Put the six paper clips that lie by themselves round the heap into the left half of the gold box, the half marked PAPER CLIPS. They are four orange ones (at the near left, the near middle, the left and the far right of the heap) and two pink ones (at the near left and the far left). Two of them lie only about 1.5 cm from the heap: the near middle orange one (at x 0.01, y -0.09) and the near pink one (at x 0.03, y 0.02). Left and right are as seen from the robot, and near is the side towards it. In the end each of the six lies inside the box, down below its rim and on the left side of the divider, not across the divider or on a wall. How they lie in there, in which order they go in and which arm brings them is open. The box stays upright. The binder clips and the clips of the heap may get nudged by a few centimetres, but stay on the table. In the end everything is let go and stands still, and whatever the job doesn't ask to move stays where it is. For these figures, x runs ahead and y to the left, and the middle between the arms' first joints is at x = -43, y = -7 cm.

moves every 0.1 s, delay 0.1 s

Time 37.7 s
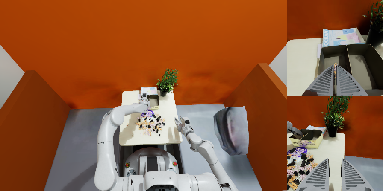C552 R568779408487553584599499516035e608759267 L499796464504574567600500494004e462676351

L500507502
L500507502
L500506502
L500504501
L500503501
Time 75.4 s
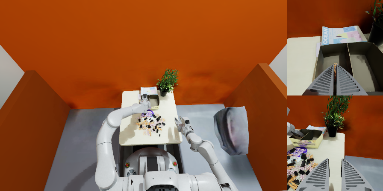C552 R568779408487553584599499516035e608759267 L499800465503574567600500495004e456684352

hold
hold
hold
L500500500500500500512
L500500500500500500512
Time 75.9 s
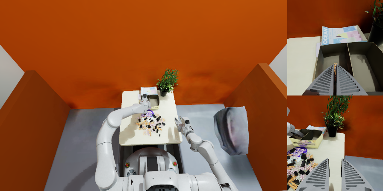C552 R568779408487553584599499516035e608759267 L499800465503574567600501495007e456685352

L500500500500500500509
hold
hold
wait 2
L499481486
L498463473
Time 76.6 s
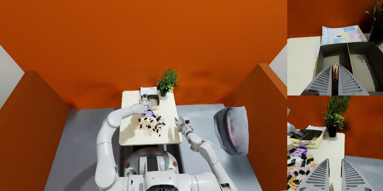C552 R568779408487553584599499516035e608759267 L499799462503575566600502494015e453681351

L497448470
L497445469
L497445468501500498520
L497445468500500498520
L497465482500499499512e488470488
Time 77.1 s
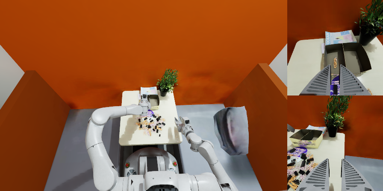C552 R568779408487553584599499516035e608759267 L498775445504575566600501493033e440666347

L499484496e500484495
L501494501
L502497500
L502499499
L502499499
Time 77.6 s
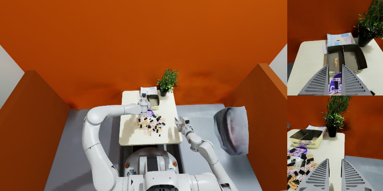C552 R568779408487553584599499516035e608759267 L497772444503574567600501494034e437660344

hold
hold
hold
hold
hold
hold
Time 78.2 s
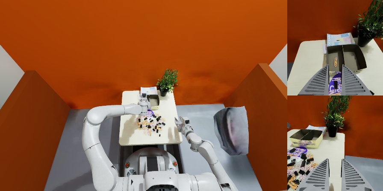C552 R568779408487553584599499516035e608759267 L498771444503574567600501494034e437660344

hold
hold
hold
hold
hold
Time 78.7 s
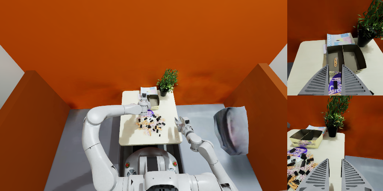C552 R568779408487553584599499516035e608759267 L498771444503574567600501494034e437660344

hold
hold
hold
hold
hold
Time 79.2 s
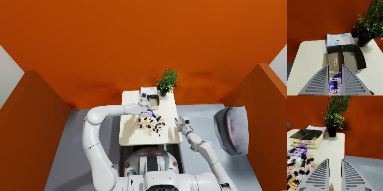C552 R568779408487553584599499516035e608759267 L498771444503574567600501494034e437660344

done
